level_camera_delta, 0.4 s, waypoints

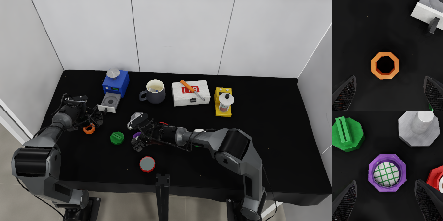R -96 907 509, -36 84 41, 75 0 66, 73. L -326 885 562, -8 94 33, 97 0 23, 88. Camera 961, 0 81 58, 100 0 0

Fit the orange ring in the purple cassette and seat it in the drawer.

R500500500500500500501 L495498496501498501501
